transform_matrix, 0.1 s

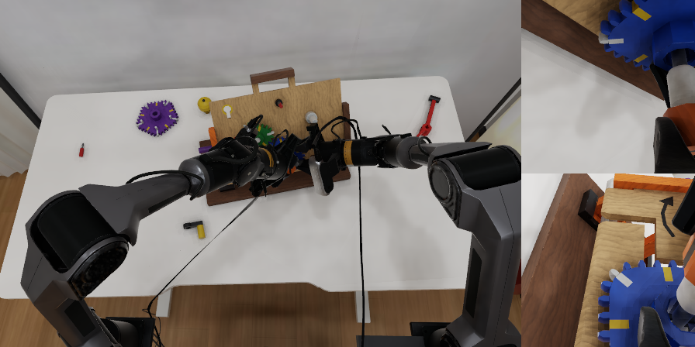R 394 -28 133, 19 88 -44, 60 25 76, 32. L 348 -21 172, 35 -40 -85, 60 -61 52, 25. Camera 14 -10 873, 41 6 -91, 2 -100 -6
right matrix: -0.776 0.602 0.189 0.394 0.410 0.254 0.876 -0.028 0.479 0.757 -0.444 0.133; gripper: 0.032
left matrix: 0.724 0.597 0.346 0.348 0.689 -0.608 -0.395 -0.021 -0.026 0.524 -0.851 0.172; gripper: 0.025

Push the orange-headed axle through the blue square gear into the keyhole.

right matrix: -0.776 0.602 0.189 0.394 0.409 0.252 0.877 -0.029 0.480 0.757 -0.442 0.133; gripper: 0.000
left matrix: 0.725 0.593 0.351 0.352 0.689 -0.608 -0.395 -0.021 -0.021 0.528 -0.849 0.168; gripper: 0.000
